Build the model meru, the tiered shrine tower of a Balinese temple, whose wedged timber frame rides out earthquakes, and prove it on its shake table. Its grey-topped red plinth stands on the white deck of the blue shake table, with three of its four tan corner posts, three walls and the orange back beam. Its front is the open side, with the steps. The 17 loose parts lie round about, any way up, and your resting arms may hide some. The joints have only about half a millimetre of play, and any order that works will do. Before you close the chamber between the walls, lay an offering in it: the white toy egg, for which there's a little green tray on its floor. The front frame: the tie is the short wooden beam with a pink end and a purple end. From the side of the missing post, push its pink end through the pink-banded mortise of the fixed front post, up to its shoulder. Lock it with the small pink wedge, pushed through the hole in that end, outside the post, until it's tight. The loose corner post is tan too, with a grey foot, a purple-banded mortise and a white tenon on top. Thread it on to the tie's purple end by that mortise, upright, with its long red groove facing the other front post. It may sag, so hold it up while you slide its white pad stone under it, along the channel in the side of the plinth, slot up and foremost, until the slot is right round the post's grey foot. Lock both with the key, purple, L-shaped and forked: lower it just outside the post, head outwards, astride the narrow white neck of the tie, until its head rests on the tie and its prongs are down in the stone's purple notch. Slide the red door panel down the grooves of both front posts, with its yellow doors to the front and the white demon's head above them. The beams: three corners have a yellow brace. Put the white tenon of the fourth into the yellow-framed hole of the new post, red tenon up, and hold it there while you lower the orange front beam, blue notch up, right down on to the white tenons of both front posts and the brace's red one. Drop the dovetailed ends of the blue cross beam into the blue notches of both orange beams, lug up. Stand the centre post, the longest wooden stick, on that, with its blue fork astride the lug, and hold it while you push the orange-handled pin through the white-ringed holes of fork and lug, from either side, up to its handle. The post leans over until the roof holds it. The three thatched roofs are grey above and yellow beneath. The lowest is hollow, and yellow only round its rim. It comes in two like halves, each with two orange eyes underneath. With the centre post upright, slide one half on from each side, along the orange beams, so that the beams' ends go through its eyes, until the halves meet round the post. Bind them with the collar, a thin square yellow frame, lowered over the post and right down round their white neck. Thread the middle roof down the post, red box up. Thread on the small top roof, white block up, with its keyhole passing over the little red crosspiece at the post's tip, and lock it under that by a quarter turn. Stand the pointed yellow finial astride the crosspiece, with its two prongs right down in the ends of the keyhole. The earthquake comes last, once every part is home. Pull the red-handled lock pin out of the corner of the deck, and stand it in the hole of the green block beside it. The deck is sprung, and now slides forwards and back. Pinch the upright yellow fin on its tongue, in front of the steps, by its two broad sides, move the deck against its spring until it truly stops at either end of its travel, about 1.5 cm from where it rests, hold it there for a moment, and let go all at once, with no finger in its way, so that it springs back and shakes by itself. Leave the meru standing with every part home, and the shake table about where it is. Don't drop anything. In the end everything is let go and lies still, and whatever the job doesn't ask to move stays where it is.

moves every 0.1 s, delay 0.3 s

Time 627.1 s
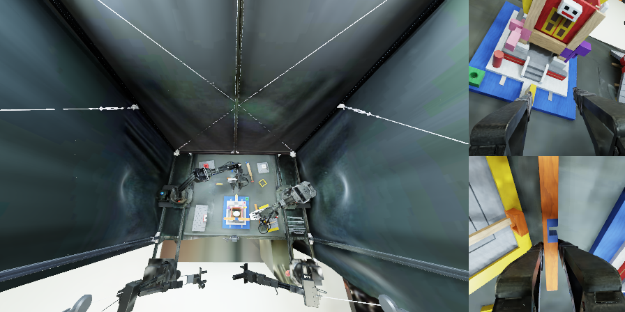C565 R551799262503600510402504480014 L506779300494552415417450475044

R503481518509508505490 L514471517515469511500
R504480521510509505490 L515468516514469508500
R506477527513511506490 L515465516511468507500
R508473532516514508490 L514464517509466506500
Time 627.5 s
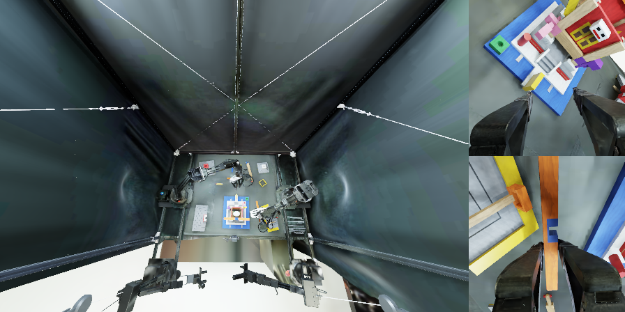C565 R552794268500598520401502490014 L510771306511568427445443439044

R507466537518517512490 L516463512506466503500
R506461542520518515490 L518462508504467501500
R502457543520520520490 L521473496497469502500
R499456542519520524490 L524484484491472504500
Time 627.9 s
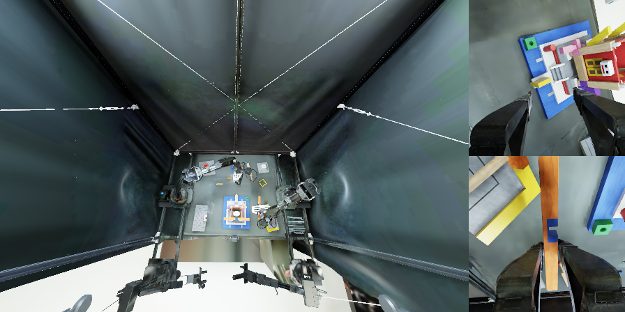C565 R554785279497592538401493507014 L516759312531577444483446417044

R489460537514521527490 L523497479488477505500
R481465533510521529490 L520505476486482506500
R475469531506522530490 L512507484491490504500
R471469531504523531490 L505509493497496503500
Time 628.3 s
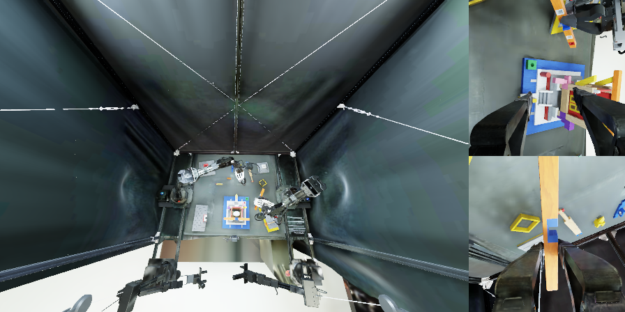C565 R553771293486579559411463528014 L524751309546574451517439423044

R471471527503520528490 L503510499
R473473523503516524490 L502511500
R481481513502509515490 L502510501
R489489507501504508490 L502510500
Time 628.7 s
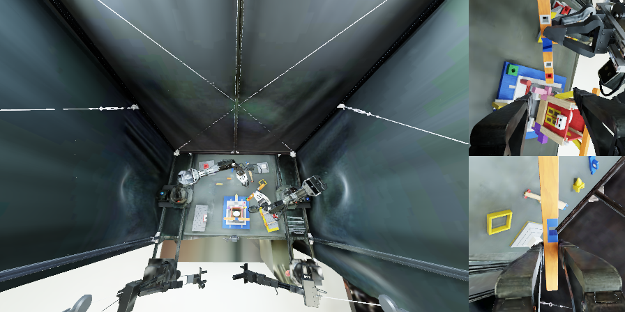C565 R545763303478569569440435546014 L526751305548572449525433430044

R494494503500501504490 L501508500
R495495502500501503490 L500505500
R495495503 L500503500
R496495503
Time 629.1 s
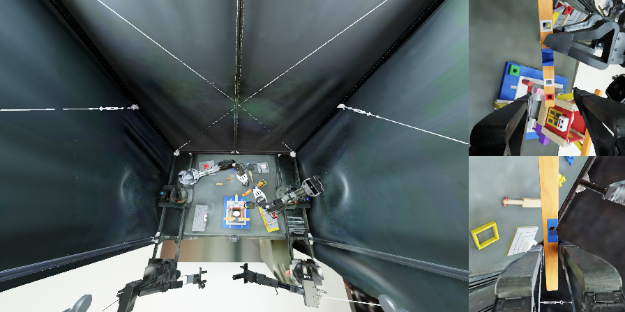C565 R542759305475566571450428549014 L527752305548572450526434430044

R497496502
R498497501
hold
hold
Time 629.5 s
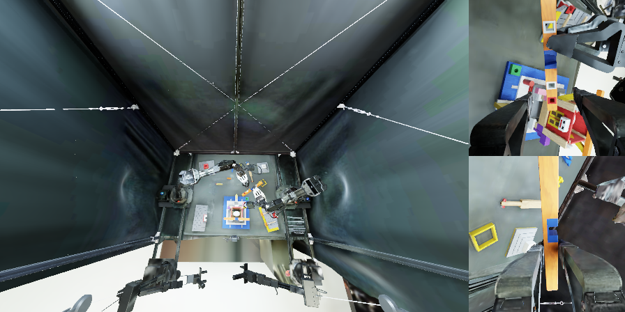C565 R541758306474565571452427549014 L527753305547573450527434430044

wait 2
L503501498
L506503495500500499500
L508506492
L509506491
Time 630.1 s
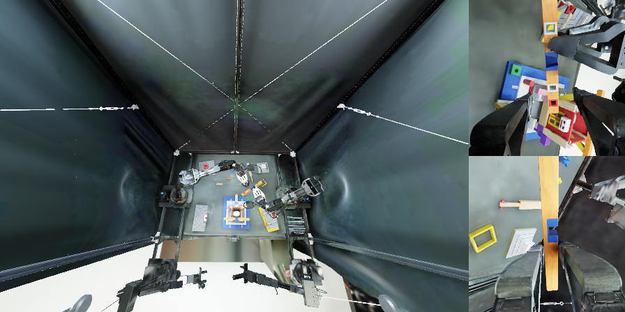C565 R541758306474565571452427549014 L527754305547573450526434430044

L508510492
L507509492
L506507494
L505506495
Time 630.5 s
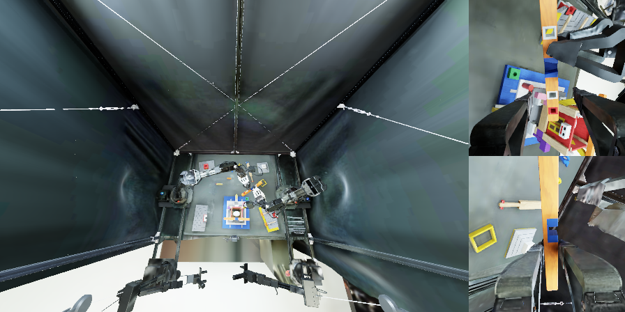C565 R541758306474565571452427549014 L529757302547572450526434429044

L504507495
L504506496
L503504497
L502504497499500500500
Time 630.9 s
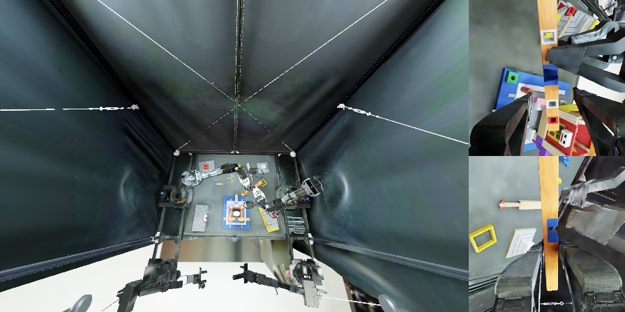C565 R541758306474565571452427549014 L531759300548572450526434429044

L502504498
L501502498
L501501498
hold
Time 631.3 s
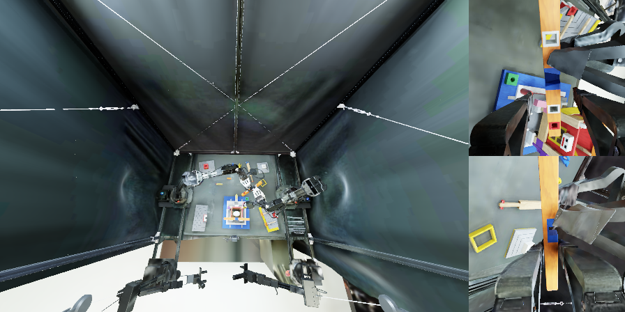C565 R541758306474565571452427549014 L532761299548572450526434430044

hold
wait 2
L500499499500500500462
L500500501500500500462
L500500500500500501476
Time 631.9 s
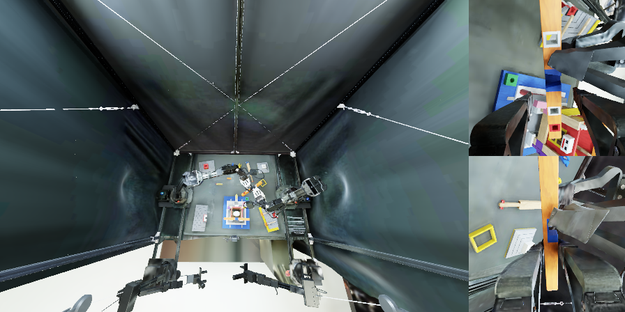C565 R541758306474565571452427549014 L532761299548572449526434430044

L499499500500500501491
L500499501500500500491
L500499501500499500491
hold
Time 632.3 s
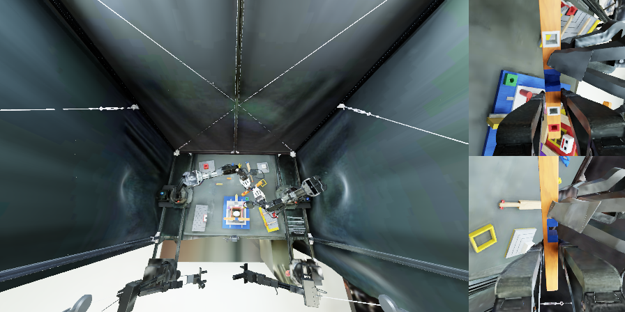C565 R541758306474565571452427549014 L532761299548572449526434430015

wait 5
R500500500500500500514
R500500500500500500512
R500500500500500500509
hold
L501498500
L501498500
hold
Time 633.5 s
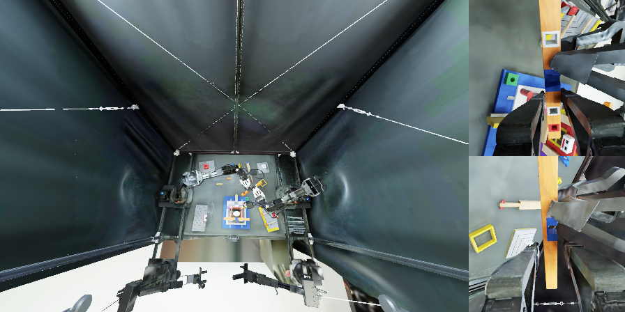C565 R541758306474565571452427549024 L532762299547572450527434430016

hold
R501499498 L501498500
R503498498501500499500 L501498499
R505493493
R506490488501500499500
R504486479500498501500 L500502503502499500490
R502484474498496502500 L499505506504499500490
R497482467495490509500 L495511510508498502490
R493481462492484515500 L491517514510497503490
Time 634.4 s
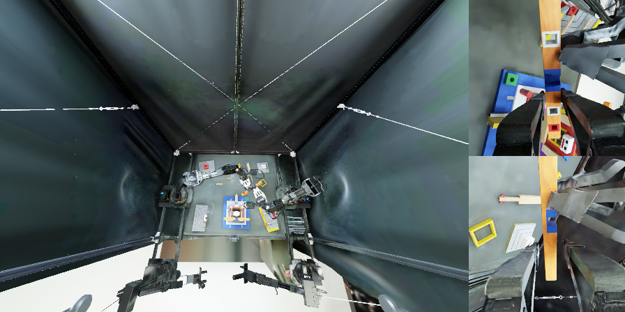C565 R543755304476564573452427548024 L532762299548572450527434430016

R494478457489478521500 L485519518514497504490
R499478458487474524500 L481520520517497505490
R505478458485472524500 L471528517521502508490
R509479457485471524500 L463536513523507511490
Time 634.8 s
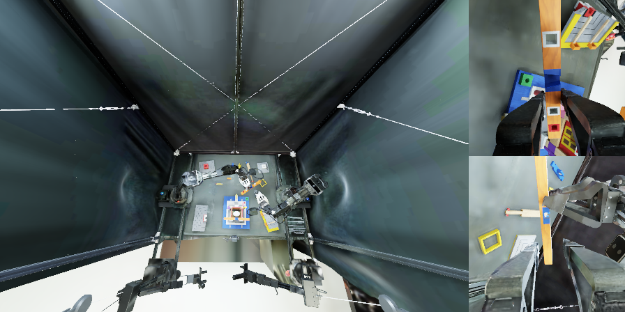C565 R541749292456565562456424547024 L530768304546579460531443424016

R514479456484470522500 L455543504522515515490
R518481455483470521500 L451549499521521518490
R516482461481471521500 L449548497519524519490
R513483467480473520500 L448545498518524519490
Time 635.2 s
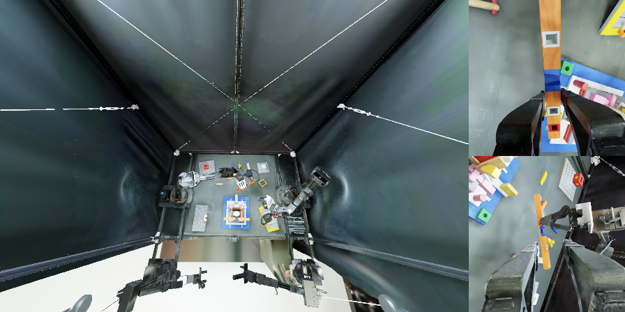C565 R543740277422555529463421549024 L518781309533592479532468411015

R507486480480478519500 L454537502515520517490
R502489489481482518500 L459531506513517515490
R503497499484486515500 L474518506509511510490
R506504501487488513500 L486510504505505506490
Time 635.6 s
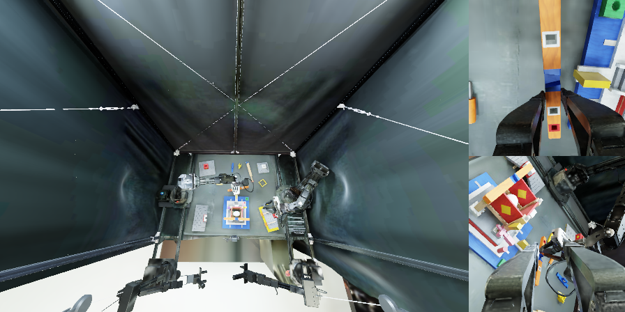C565 R548732265407535488465426558024 L502797308508599493509492401015

R504517509487495505500 L492506502502502503490
R500530518487502497500 L494505501
R492543529483512488500 L495504501
R486550536480519482500 L496504501
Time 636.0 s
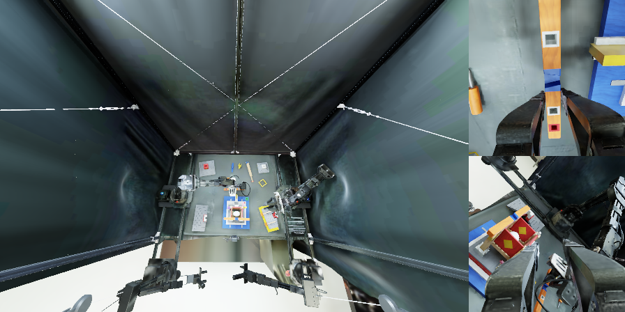C565 R549730267405514472470434569024 L496800309500600499502499400015

R486554539478522480500 L496503501
R488556541477524480500 L497503500
R493554540477524482500
R497552538478524483500
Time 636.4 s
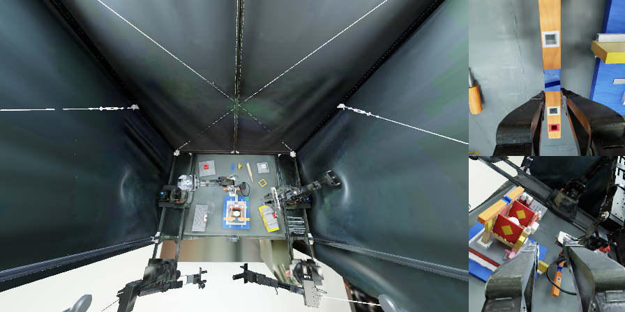C565 R545743280404524487478456587024 L495801310499600499501499400015

R501546532480521486500
R503541527482519488500
R504535520486514490500
R505530514489511492500
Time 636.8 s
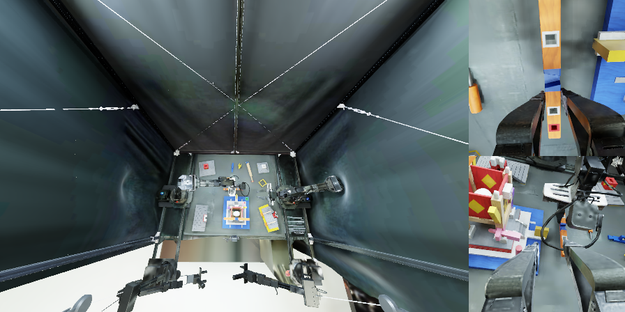C565 R543759294409541507500484599024 L495801310499600499501499400015

R504520507494506494500
R503513501497502496500
R502509499
R502508499
